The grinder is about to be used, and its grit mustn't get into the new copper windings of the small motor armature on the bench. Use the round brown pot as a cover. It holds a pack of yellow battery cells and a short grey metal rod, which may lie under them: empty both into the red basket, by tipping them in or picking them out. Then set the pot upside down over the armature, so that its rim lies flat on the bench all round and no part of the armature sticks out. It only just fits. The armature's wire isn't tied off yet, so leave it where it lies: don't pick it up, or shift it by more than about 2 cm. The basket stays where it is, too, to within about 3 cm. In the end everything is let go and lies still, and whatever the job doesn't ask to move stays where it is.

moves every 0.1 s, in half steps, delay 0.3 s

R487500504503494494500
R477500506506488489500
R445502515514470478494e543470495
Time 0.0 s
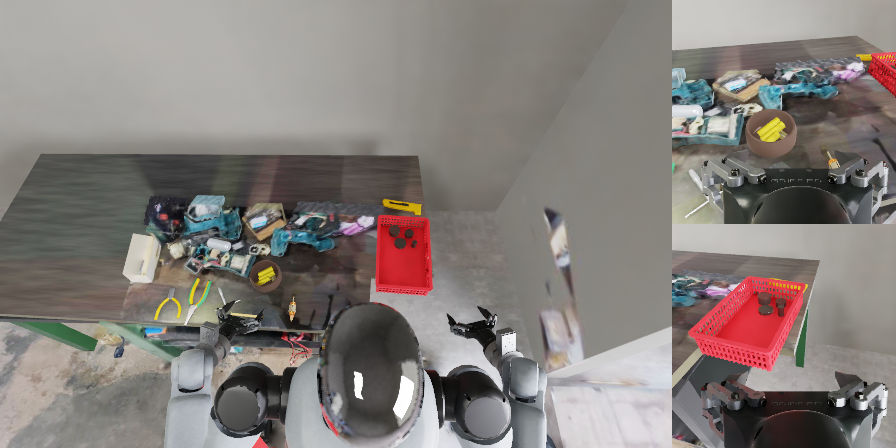C557 R595784353480556580597500525102e585743207 L427784356525556579596498471102e421734207

R420504521522458467494e561468502
R395508523525446459489
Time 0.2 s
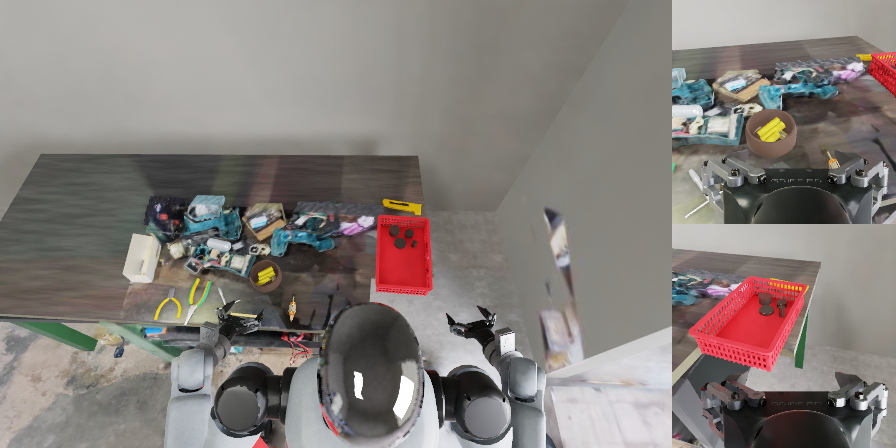C557 R593784354479556580596497527102e586743207 L427784356525556579596498471102e421734207

R380508525525440456492
R377506531528436454489
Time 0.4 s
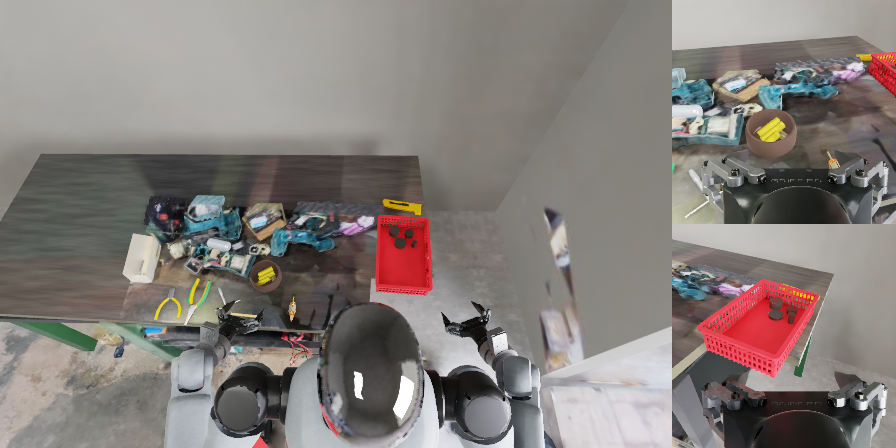C557 R588783356476553582592485537100e590740207 L427784356525556579596498471102e421734207

R377502533530436452493
R379504533530436452489
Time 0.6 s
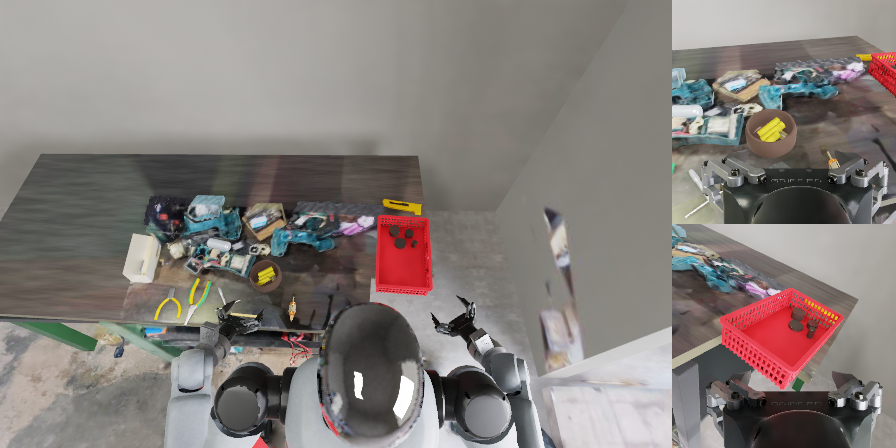C557 R577784358468550581579467552094e597738209 L427784356525556579596498471102e421734207

R375502532530436452492
R377502533532436453489
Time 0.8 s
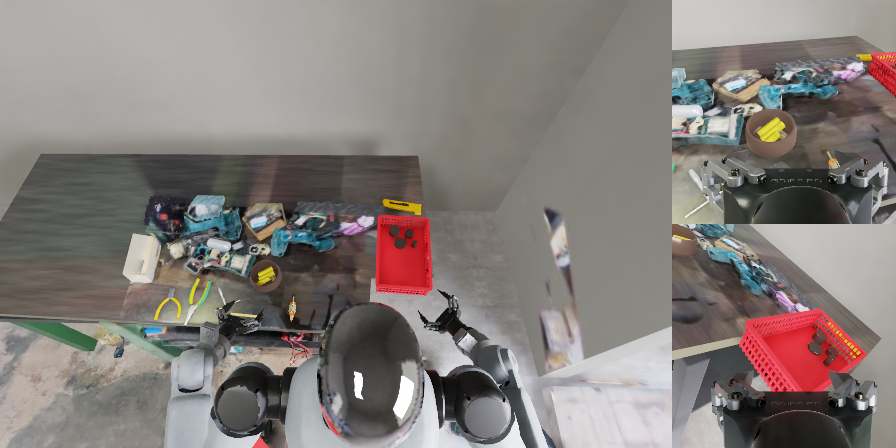C557 R566785362459548577558449563088e607739215 L427784356525556579596498471102e421734207

R377500531532436454493
R380504529534438455489
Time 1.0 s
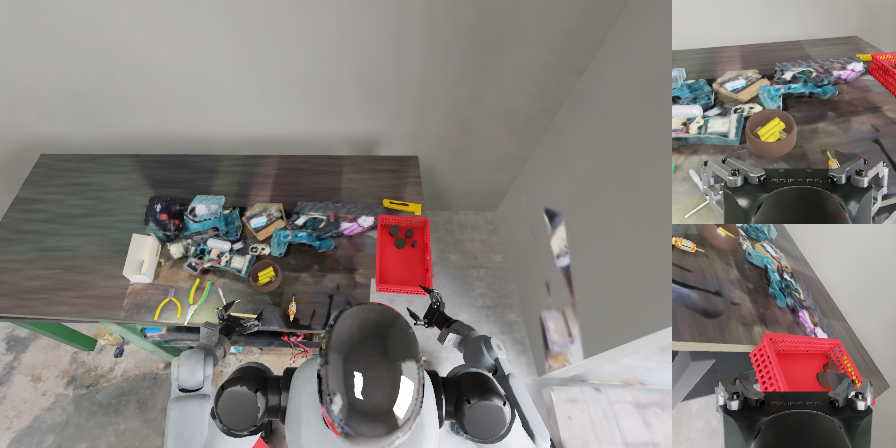C557 R554785365451548572533433567082e616741225 L427784356525556579596498471102e421734207

R378502529538438455492
R375504524541438460489
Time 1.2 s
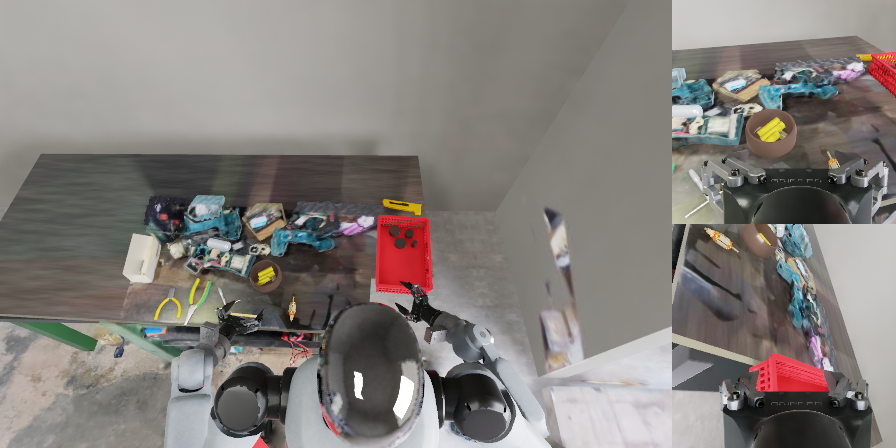C557 R541786368444550566505423563076e623744238 L427784356525556579596498471102e421734207

R375504524542438464493
R373508520544438467489
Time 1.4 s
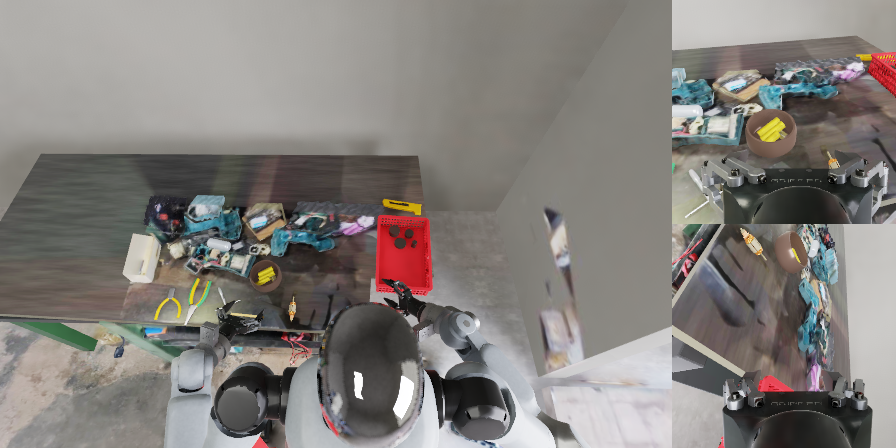C557 R530787371438552559478417551071e626749251 L427784356525556579596498471102e421734207

R373508520548440469492
R370510513549438473489
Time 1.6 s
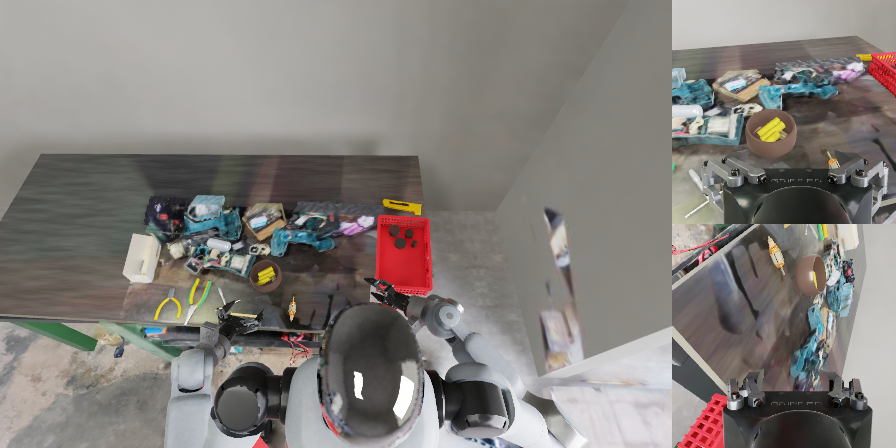C557 R517787373434553553457415531065e624754264 L427784356525556579596498471102e421734207

R371512509549438475492
R372514512551438476489
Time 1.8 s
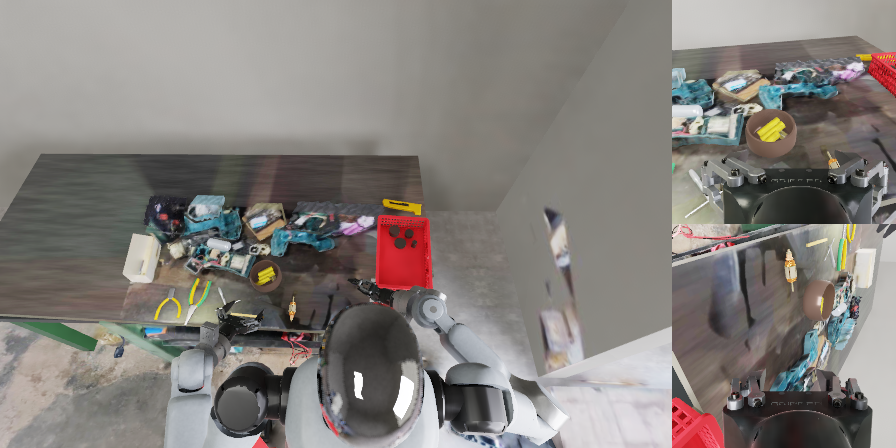C557 R505788375429553546442419505059e620759275 L427784356525556579596498471102e421734207

R372514512551438476492e461478652
R374516512549438473489e458454670
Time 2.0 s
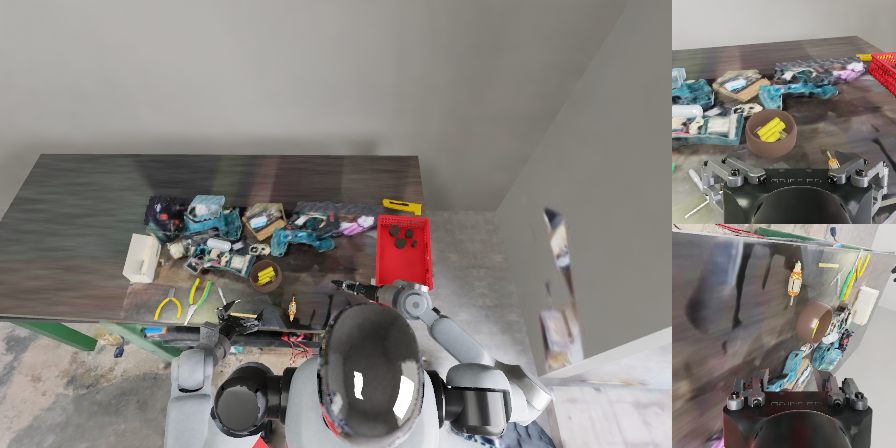C557 R492789376425552540437426477053e615763286 L427784356525556579596498471102e421734207

R378516515551436472492
R374520512549440475489
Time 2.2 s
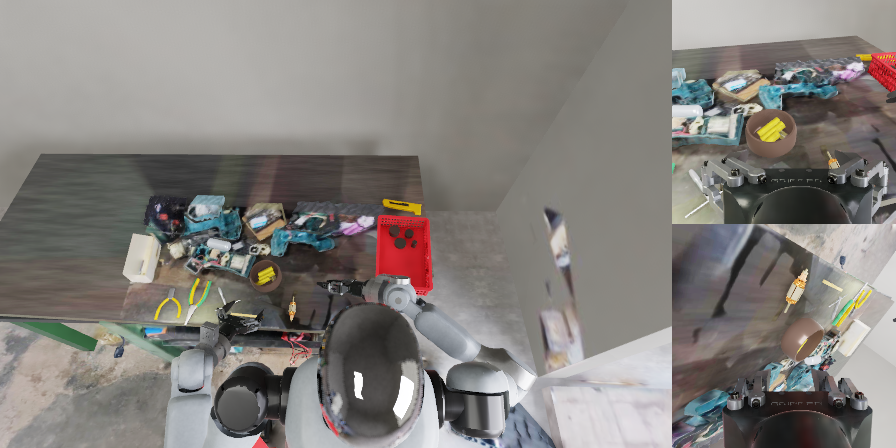C557 R479790377421552532439438450047e610763298 L427784356525556579596498471102e421734207

R376526514546444477493
R377536510541452482494e401426624
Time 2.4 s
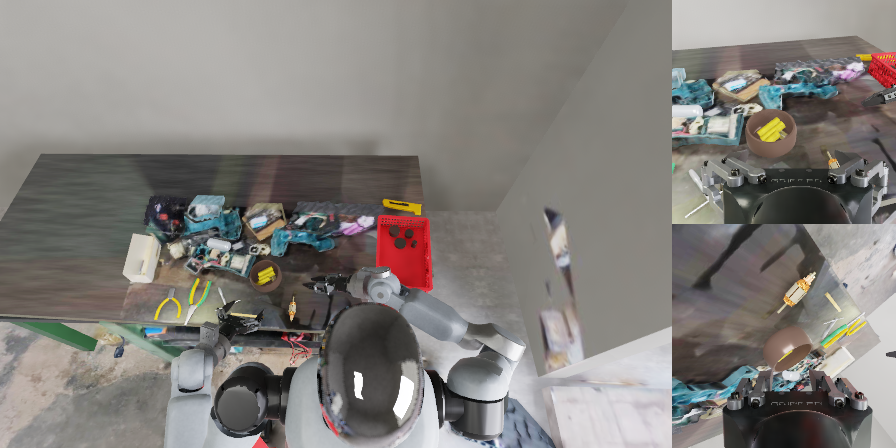C557 R466791377419554524448455428041e606759314 L427784356525556579596498471102e421734207

R380540515536460488500e394430604
R403546513528468490500
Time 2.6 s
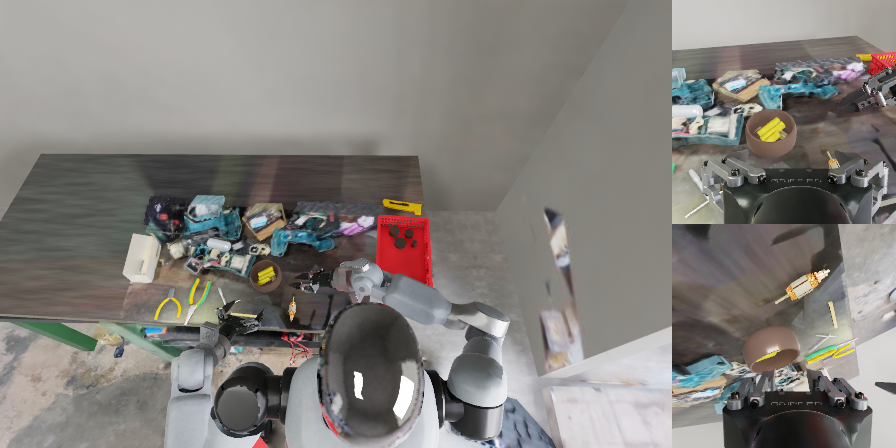C557 R453793378420557516463472411035e597753328 L427784356525556579596498471102e421734207

R419540511521476493500
R448530510515486496500
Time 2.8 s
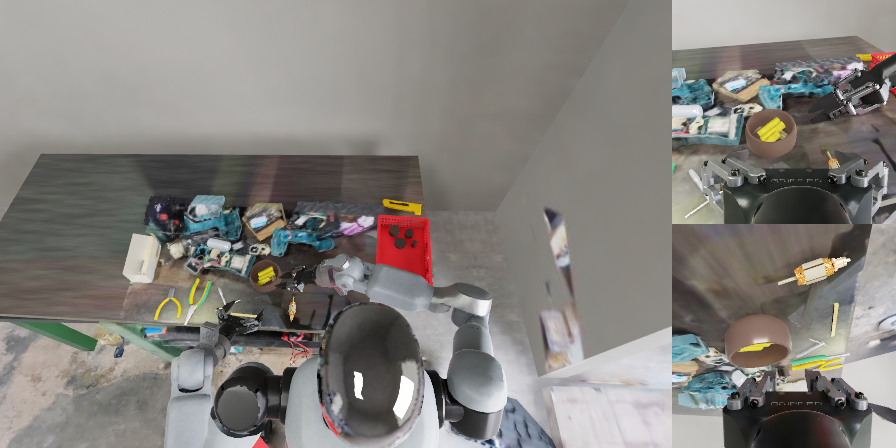C557 R440796379420559511477487404032e587747340 L427784356525556579596498471102e421734207

R466518507509492497500
R487510506
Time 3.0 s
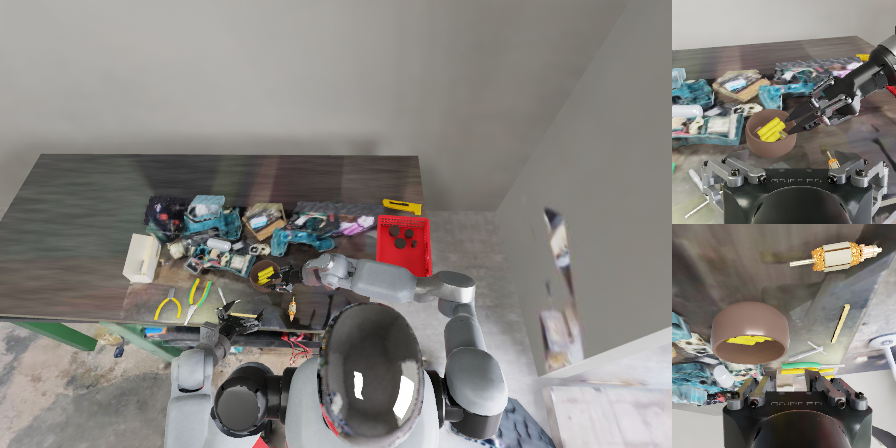C557 R431799379420560508487496401032e577743346 L427784356525556579596498471102e421734207

R495502503
hold
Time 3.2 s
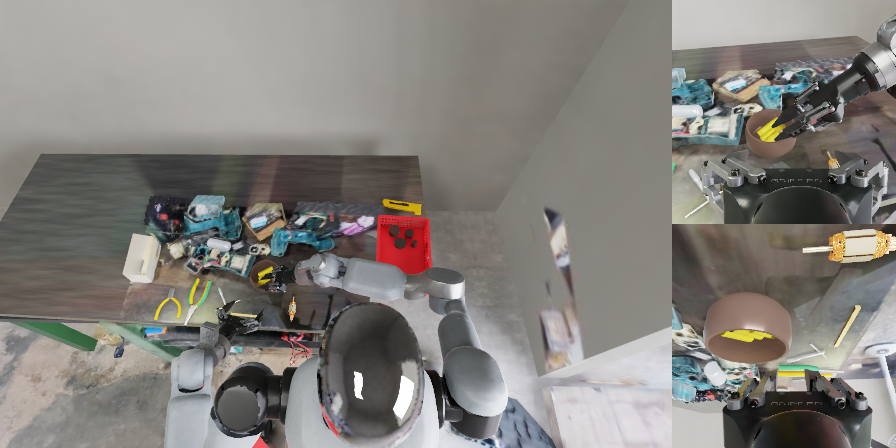C557 R426802380420560507492501400032e572742347 L427784356525556579596498471102e421734207

hold
hold
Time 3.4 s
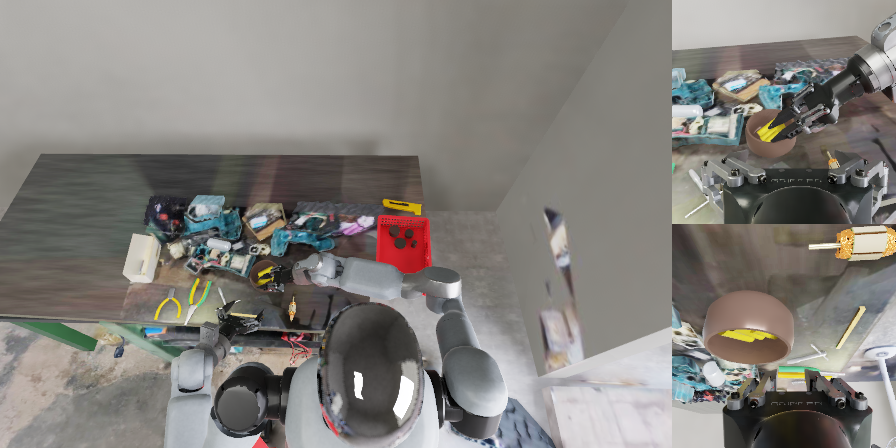C557 R425803380421561507492502400032e570742348 L427784356525556579596498471102e421734207

R498508502
R494518501
R488532500
R484542497
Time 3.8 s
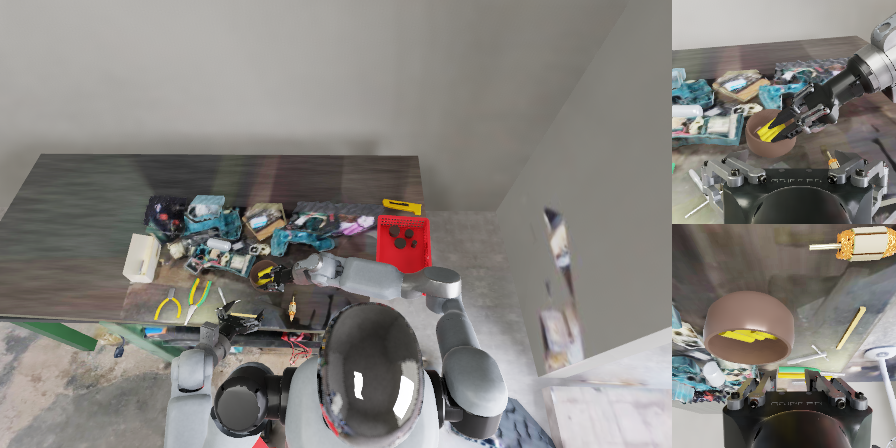C557 R425803381421561507493502400032e570742348 L427784356525556579596498471102e421734207

R484544499
R486540500
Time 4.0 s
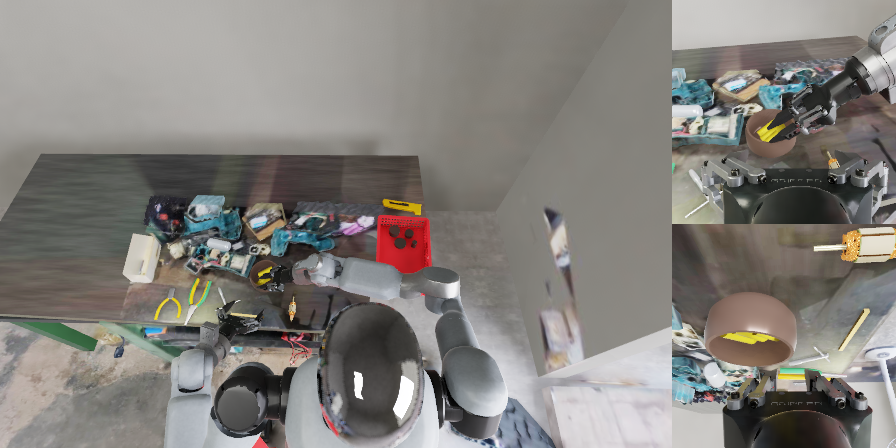C557 R424805381421560507493503400032e569742348 L427784356525556579596498471102e421734207

R492528499
R494518497498500498500
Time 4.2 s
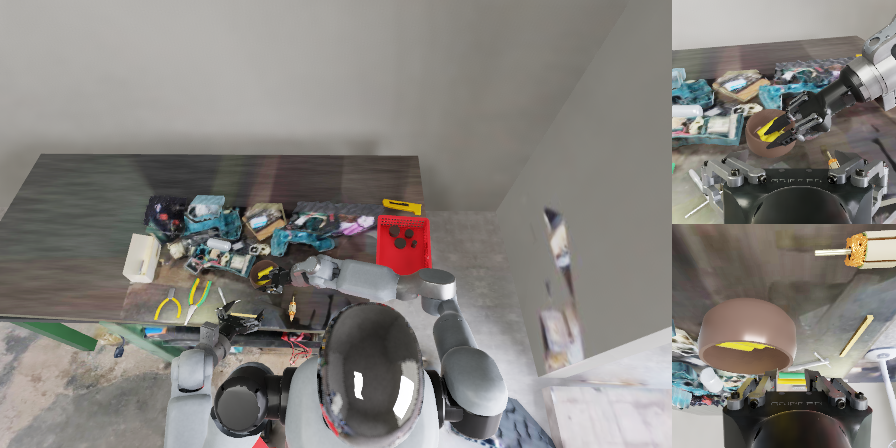C557 R422808381421560507493502400032e566743347 L427784356525556579596498471102e421734207

R498510500498500498469
R496502499498500500469
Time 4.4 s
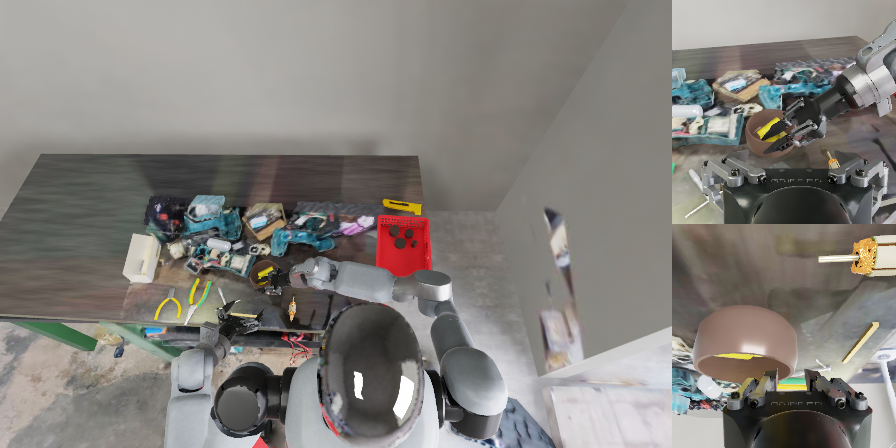C557 R421812381421560507493502400032e564744346 L427784356525556579596498471102e421734207

R498500500500500500479
R498500500500500500490
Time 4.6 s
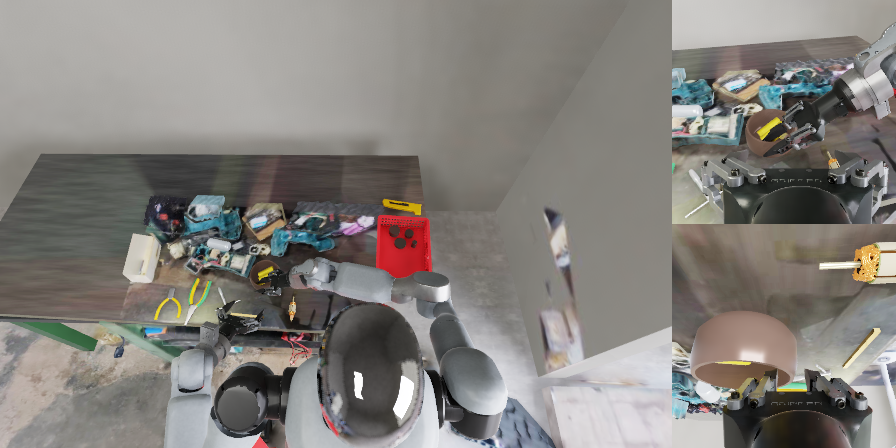C557 R421813381421561507493502400027e564745346 L427784356525556579596498471102e421734207

R498500500498500500490
R498500500498502500490
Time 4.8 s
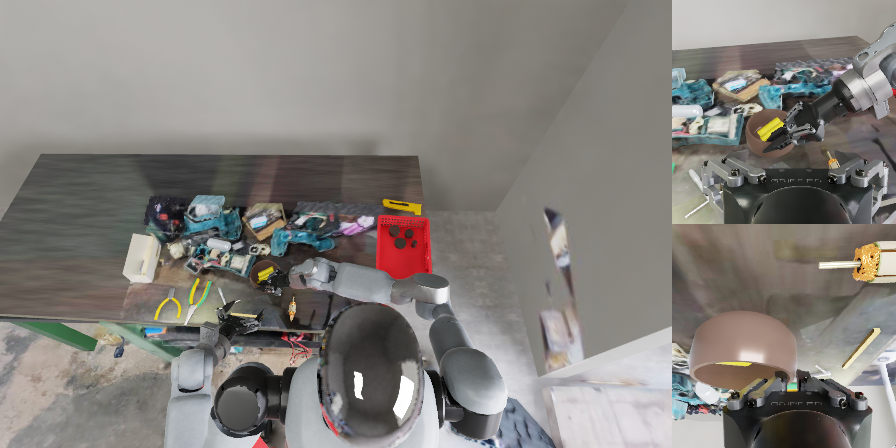C557 R420813381421561507493502400011e563746345 L427784356525556579596498471102e421734207

R500486500e503488509
R500472500e508484513
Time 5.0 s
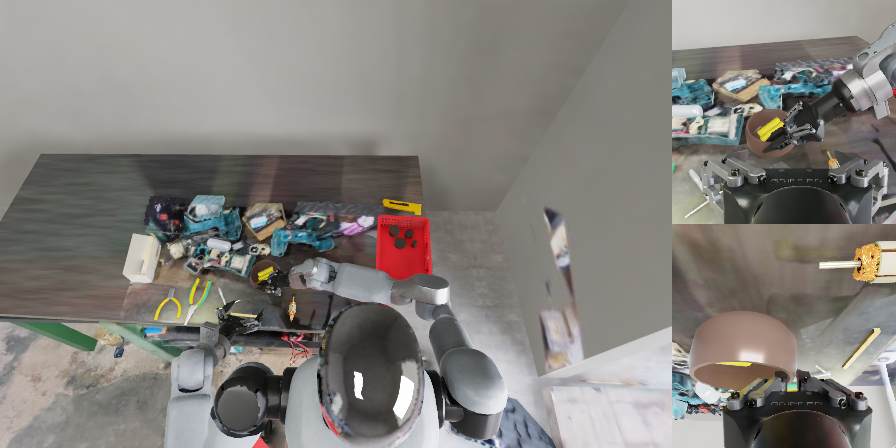C557 R420813381421561507493502400011e563747344 L427784356525556579596498471102e421734207

R512434502
R517400505
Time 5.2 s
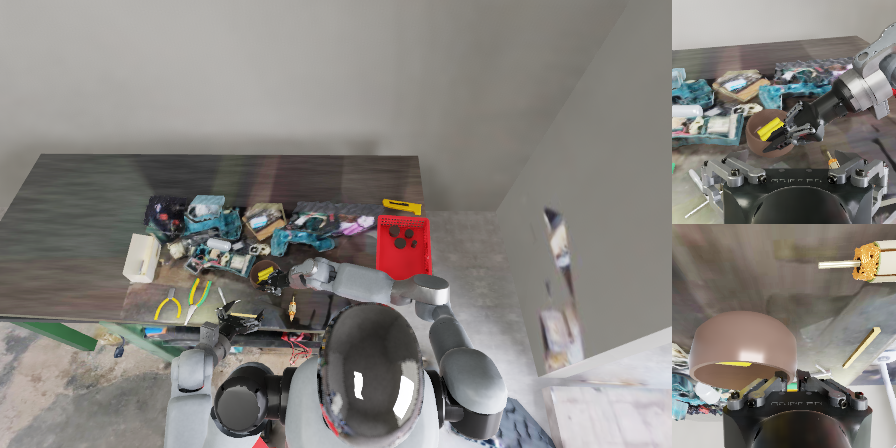C557 R421813381421561507492501400011e563747345 L427784356525556579596498471102e421734207

R527386510
R533394511
